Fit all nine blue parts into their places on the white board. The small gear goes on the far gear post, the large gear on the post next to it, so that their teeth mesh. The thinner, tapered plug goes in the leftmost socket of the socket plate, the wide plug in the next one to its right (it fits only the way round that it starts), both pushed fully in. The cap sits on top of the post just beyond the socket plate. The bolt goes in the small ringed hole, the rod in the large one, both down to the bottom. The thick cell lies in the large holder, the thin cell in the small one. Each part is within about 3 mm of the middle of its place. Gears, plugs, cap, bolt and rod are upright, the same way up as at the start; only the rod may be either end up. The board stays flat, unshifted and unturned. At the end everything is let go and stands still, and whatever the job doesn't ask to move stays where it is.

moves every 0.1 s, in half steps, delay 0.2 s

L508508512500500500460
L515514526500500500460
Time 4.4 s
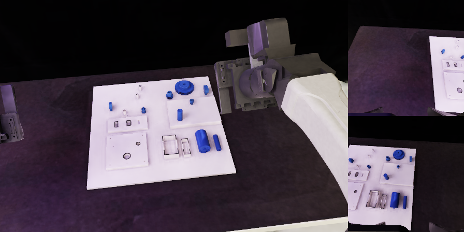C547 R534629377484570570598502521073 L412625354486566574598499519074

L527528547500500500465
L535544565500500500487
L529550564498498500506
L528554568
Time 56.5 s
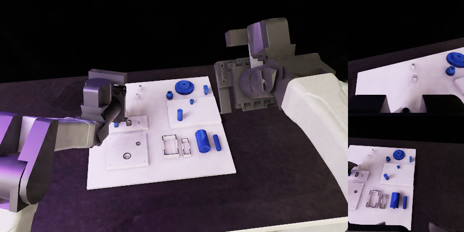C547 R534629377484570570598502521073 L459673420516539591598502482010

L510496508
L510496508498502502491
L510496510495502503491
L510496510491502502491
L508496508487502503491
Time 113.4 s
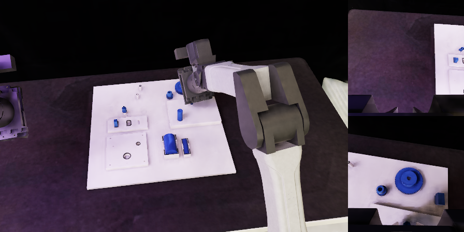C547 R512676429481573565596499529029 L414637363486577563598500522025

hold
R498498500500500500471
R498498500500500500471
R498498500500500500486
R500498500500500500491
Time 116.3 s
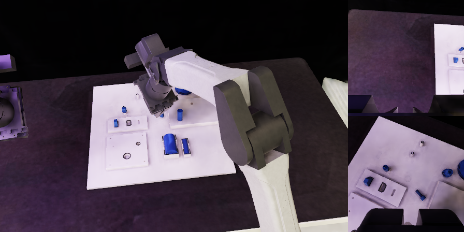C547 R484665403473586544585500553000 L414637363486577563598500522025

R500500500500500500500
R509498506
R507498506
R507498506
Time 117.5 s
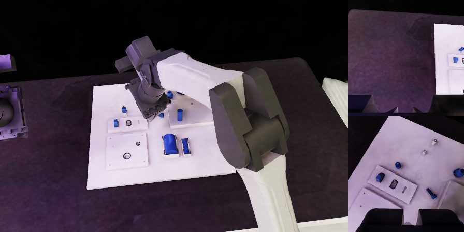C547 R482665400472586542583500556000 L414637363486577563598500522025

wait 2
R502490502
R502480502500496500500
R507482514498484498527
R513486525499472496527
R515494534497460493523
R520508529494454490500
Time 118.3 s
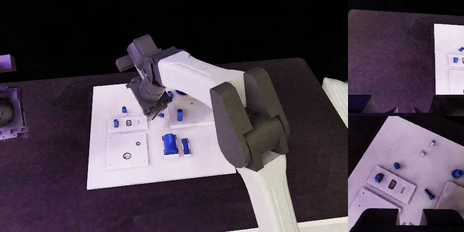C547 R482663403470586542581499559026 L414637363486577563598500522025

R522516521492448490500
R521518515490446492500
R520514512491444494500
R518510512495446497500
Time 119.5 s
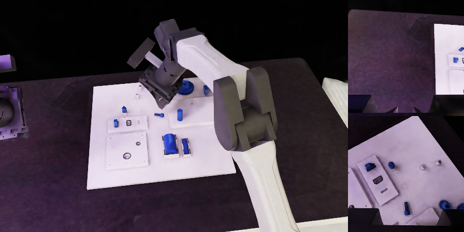C547 R490667417455586524542497591028 L414637363486577563598500522025

R502508498496482501500
R501506494496486501500
R502502490496490501500
R501500488494492501500
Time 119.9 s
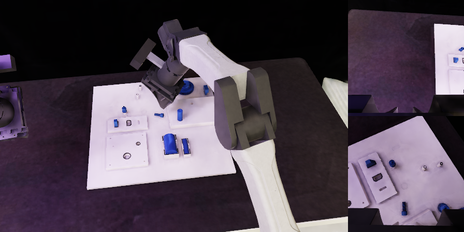C547 R491668419453585521536497593028 L414637363486577563598500522025

R499500487494494499500
R499500487494496499500
R498500489494496499500
R498500491
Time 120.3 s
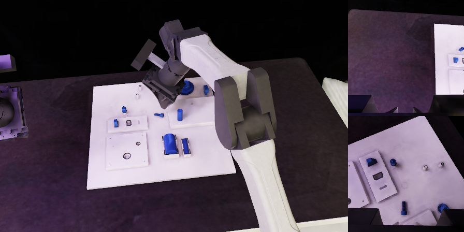C547 R491668418452586520534497594028 L414637363486577563598500522025

R497500493
R499502494
R499502496
hold
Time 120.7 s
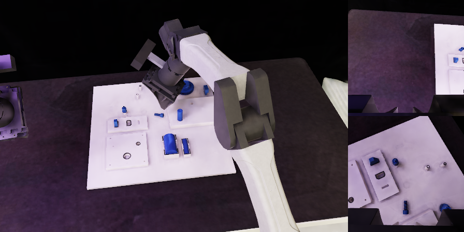C547 R491668417452586517533499595028 L414637363486577563598500522025

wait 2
R491512504
R485524505
R486524507
R483524511
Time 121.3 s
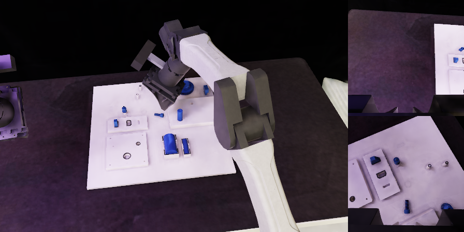C547 R491669417453587516532500595028 L414637363486577563598500522025

R479522512505500503500
R476518515507500504500
R477514513507500504500
R477520509505500503500
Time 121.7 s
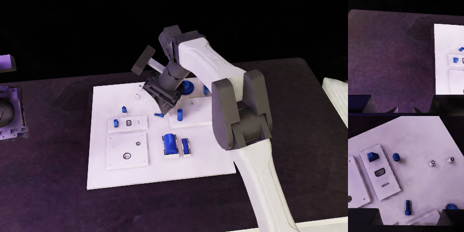C547 R491673417453587515532501595028 L414637363486577563598500522025

R478526506
R481526504
R483528502
R483528504
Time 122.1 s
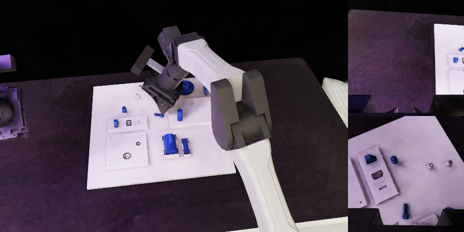C547 R490674418452586516532500595028 L414637363486577563598500522025

R483524504
R483520504
R483516502
R483514502
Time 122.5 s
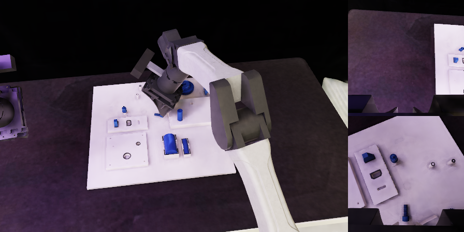C547 R490676418452586516532500595028 L414637363486577563598500522025

R484512501
R484512501
R485510501
R491504502
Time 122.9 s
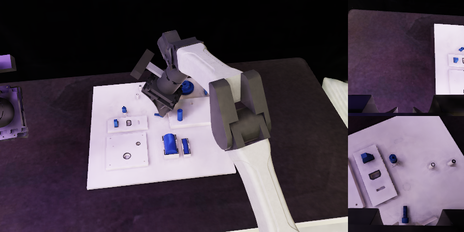C547 R489677418452586516532500595028 L414637363486577563598500522025

R497500505
R503500503
R504500501
R504500501
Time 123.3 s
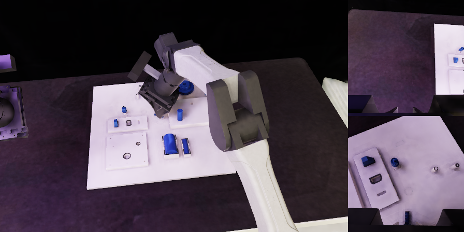C547 R487678418451586517532499595028 L414637363486577563598500522025

R504500499
R504500499
R504500499
R504498501
R504498501
R504498501
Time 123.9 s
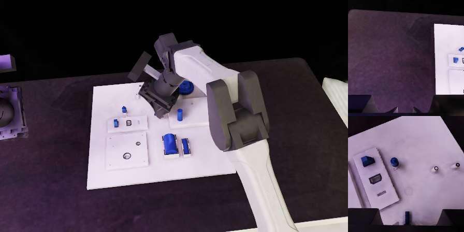C547 R488678418451586517532500595028 L414637363486577563598500522025

R506500501
R508500502
R510502502
R510504502
R506504501
R505502505
R505500507
R504498509
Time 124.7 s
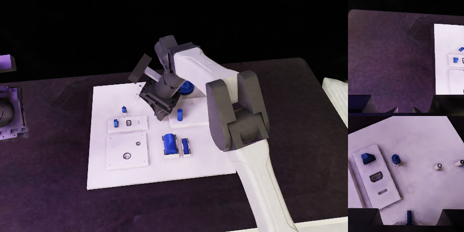C547 R488680417452586515532501595028 L414637363486577563598500522025

R504498509
R505498507
R505498507
R505498507
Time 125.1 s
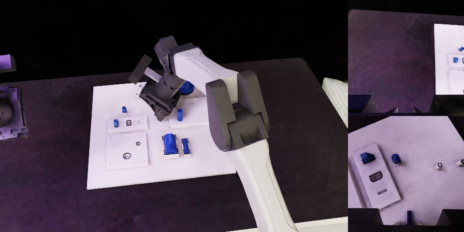C547 R488680417452586516532501595028 L414637363486577563598500522025

R505498507
R505498507
R505498507
R505498507
R505498507
R505498507
R505498507
R503498507
R503498507
R503498507
R503494507
R505490507
R505490507504502499500
R506490510
R506492510
R506494510
R506496510
R506498510
R506498510
R506498510
R506498510
R506498510
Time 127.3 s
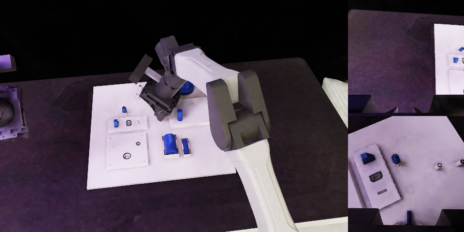C547 R488680417451586516532501595028 L414637363486577563598500522025

R506498510
R506498510
R506498510
R506498510
R506498510
R506498510
R506498510
R506498510
R506498510
R506494510
R506490510
R508490512
R510490512
R510490512502504498500
R510492512
R510494512
R510498512
R510496512
R510496512
R510496512
R510496512
R510496512
R508496512
R501498504
R502498502
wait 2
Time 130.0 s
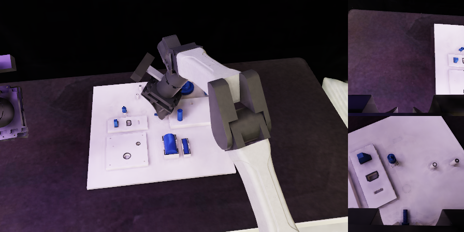C547 R489680419451585518533499594027 L414637363486577563598500522025

hold
hold
R499502494
R499504494
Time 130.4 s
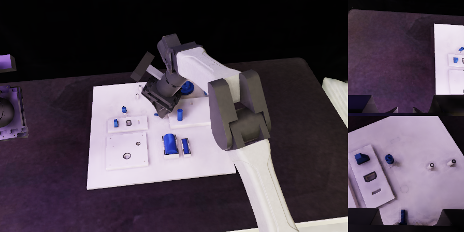C547 R489679420451585519534499594027 L414637363486577563598500522025

R499502494498500500473
R499502494498500500473
R499502494498500500486
R499502494498500500491
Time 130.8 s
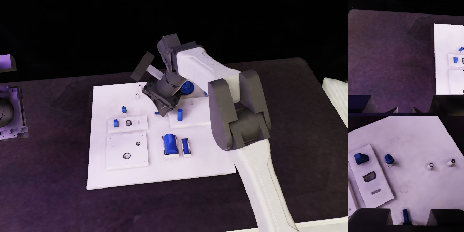C547 R489679420452586519534498594010 L414637363486577563598500522025

R499502494498500500491
R499502494498498500491
R499502494
R499502494
R499502494
R499502494
R499502494
R501502494
R501502494
R501502496
R501502496
R501502496
R503502497
R503502497
R503502497
R501492496
R501480496
R501464496
R499450504503502503491
R488442520511512505491
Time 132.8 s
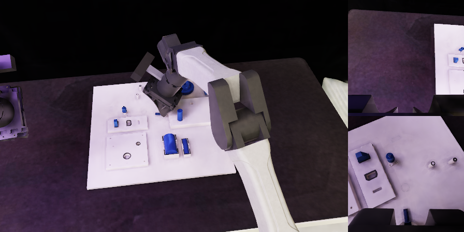C547 R490679417453587515533501594010 L414637363486577563598500522025

R479440530515520505491
R472446537513534505491
R462452541515544505491
R452460543515550505491
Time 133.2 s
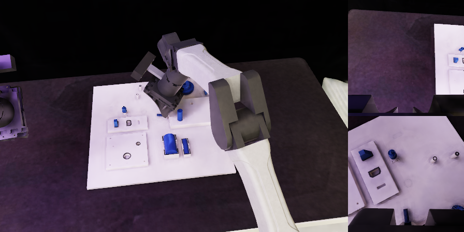C547 R491677417456588517540502592010 L414637363486577563598500522025

R446474540513552507491
R440476548518554510491
R441480555520556512491
R443484557519558514491
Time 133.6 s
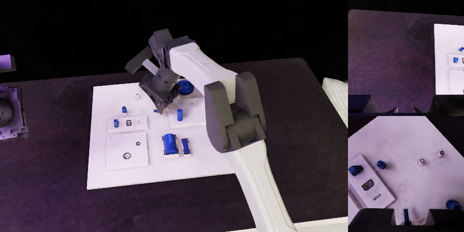C547 R487675418463589526559501581010 L414637363486577563598500522025

R442484559521558517491
R441482557522554519491
R441478553522550519491
R448474550522538519491
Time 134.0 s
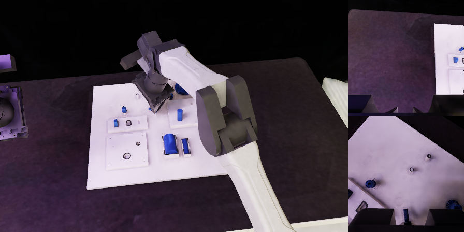C547 R483677420472589535577499564010 L414637363486577563598500522025

R457478548521526517491
R464484543519516514491
R469486540518510512491
R467488538518506512491
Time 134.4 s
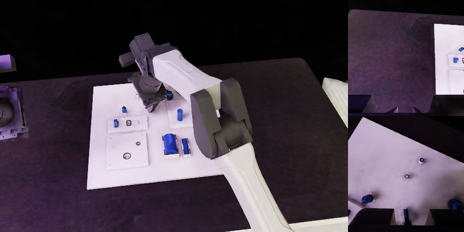C547 R480678422476588541585499553010 L414637363486577563598500522025

R467490538518504512491
R467492538518504512491
R468498534516504512491
R470498532514504511491
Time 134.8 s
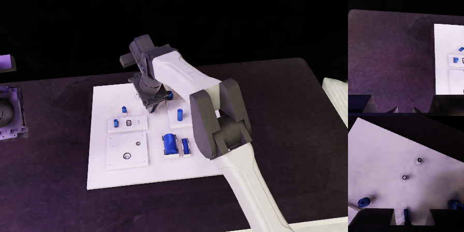C547 R480679422476588542586499552010 L414637363486577563598500522025

R471496531514502509491
R471496529512502509491
R471496529512502509491
R471496529512502509491
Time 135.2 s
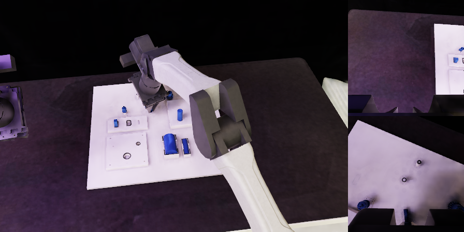C547 R480679423476587542586499551010 L414637363486577563598500522025

R474494525512502509491
R475494523510502508491
R480494518509502506491
R485494513507500506491
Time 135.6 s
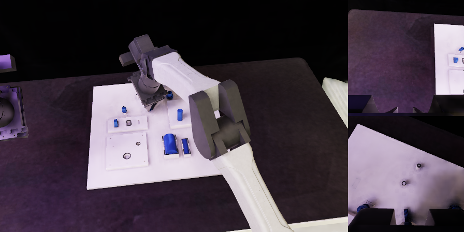C547 R478679425475586545586499551010 L414637363486577563598500522025

R492496507
R498496502
hold
R503500495
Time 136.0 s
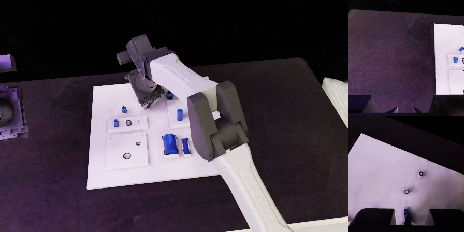C547 R476679427473583548586499550010 L414637363486577563598500522025

R503496495
R503496495
R503496495
R503496495
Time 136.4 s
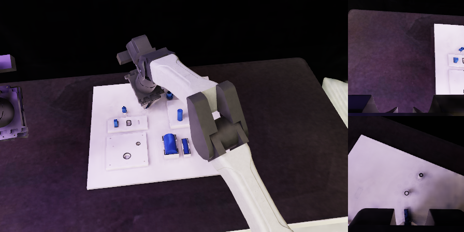C547 R476679427473583548586499550010 L414637363486577563598500522025

R503496495
R503496495
R503496495
R503492495500512500491
R503486497504522501491
R504488499506536501491
R503488503510544502491
R503492505512546503491
R503498507512544503491
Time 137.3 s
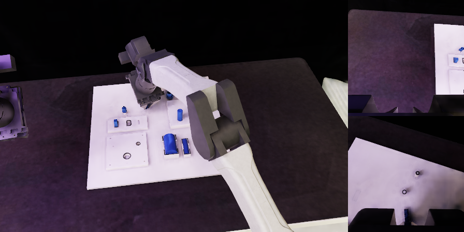C547 R476679426478582552592499539010 L414637363486577563598500522025

R502498509508532502491
R502498509506520501491
R502498509504512501491
R502498509504508499491
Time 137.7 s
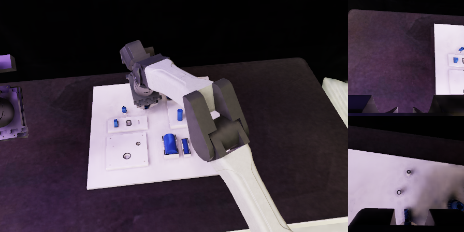C547 R476679426486580558597499525010 L414637363486577563598500522025

R503498507504506499491
R503498507504504499491
R501498506
R501498506
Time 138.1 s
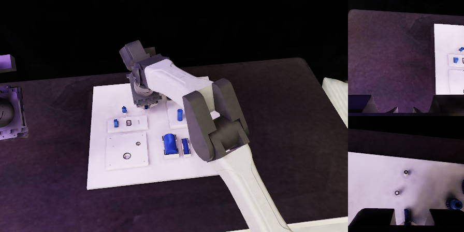C547 R477679427488580559598499522010 L414637363486577563598500522025

R501498504
R499498504
R499498504
hold
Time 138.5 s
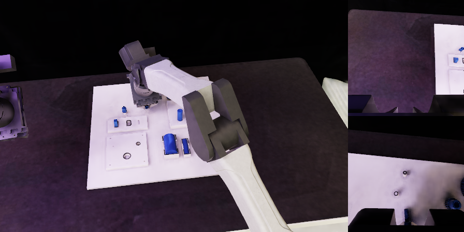C547 R477679427489579560598498521010 L414637363486577563598500522025

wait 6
R498498502500500500514
R500498502500500500508
R498498502500500500508
R498498502500500500495
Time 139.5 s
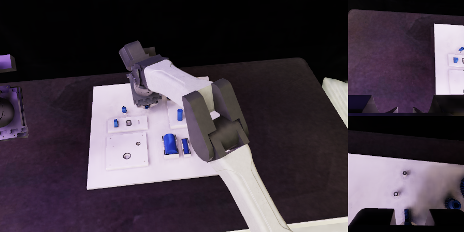C547 R477679427489579560598498521023 L414637363486577563598500522025

R498498502500500500505
hold
hold
hold
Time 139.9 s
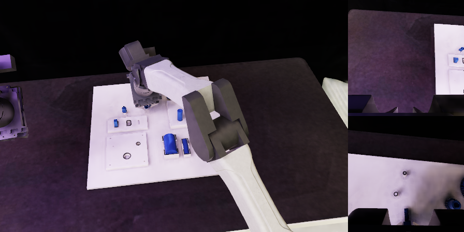C547 R477679427489579560598498521017 L414637363486577563598500522025

R500504498498500500508
R503508497498500500508
R503510495498500500505
R503510495
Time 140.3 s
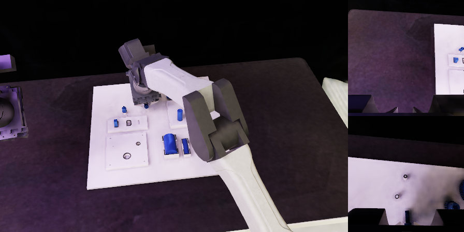C547 R476678428488578561598499521026 L414637363486577563598500522025

R503510495
R503510495
R503500497
R500484498
R500472502506500501500
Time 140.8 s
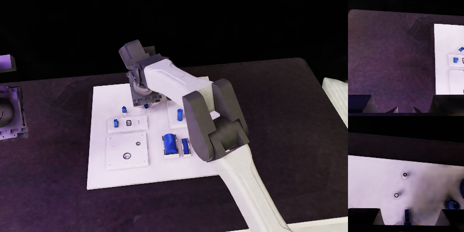C547 R477679427489579560598498521026 L414637363486577563598500522025

R500466502510502502500
R500464502517502506500
R499458504525502507500
R499454506529504508500
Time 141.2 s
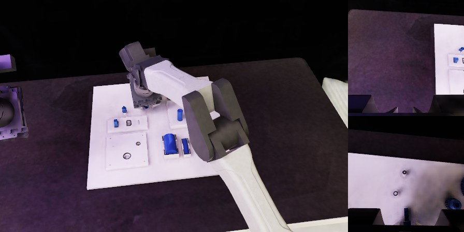C547 R477680427488579561598498521026 L414637363486577563598500522025

R499452506529504506500
R496452507531504507500
R496450507533504507500
R498450510535504508500
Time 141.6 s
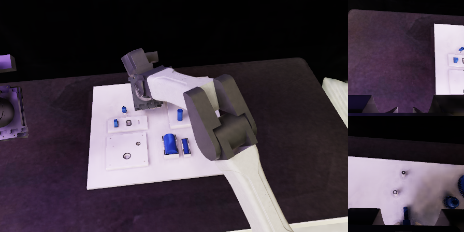C547 R477680426487571569598499519026 L414637363486577563598500522025

R496448509535502508500
R496450509535502508500
R495450511536502506500
R495450511536500506500
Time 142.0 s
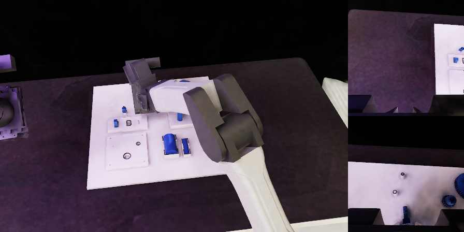C547 R477680426486561578598500518026 L414637363486577563598500522025

R495452511536500506500
R495454511535500508500
R495454511536500506500
R495456513536500506500
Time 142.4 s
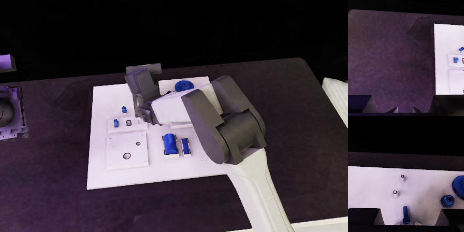C547 R477680426485551585599500517026 L414637363486577563598500522025

R497458514536500506500
R497464512527500506500
R497470512521500505500
R495476511518500504500
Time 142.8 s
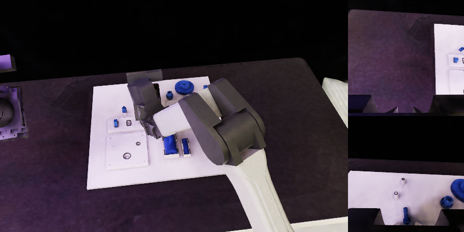C547 R477679426484540590598500518026 L414637363486577563598500522025

R495484511514500501500
R496488507510500500500
R499494506507500497500
R500498502505500497500
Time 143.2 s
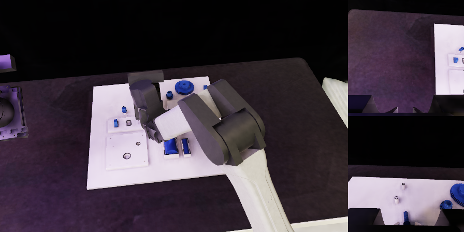C547 R477677427483535592598501518026 L414637363486577563598500522025

hold
hold
R501502504505496497500
R500506508504492499500
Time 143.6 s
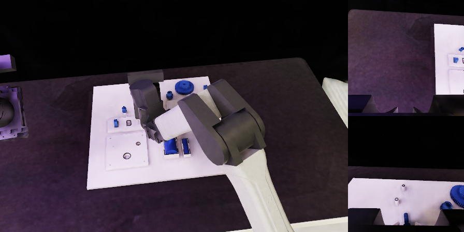C547 R477677428483534592598501518026 L414637363486577563598500522025

R501508506502490498500
R501510506500488500500
R499508506500490500500
R499506506500490502500
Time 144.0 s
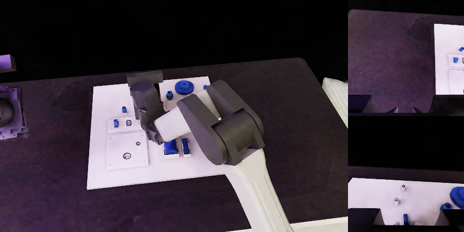C547 R477678428482533593598499519026 L414637363486577563598500522025

R503508507500492502500
R503508507500494502500
R505508505
R505506505
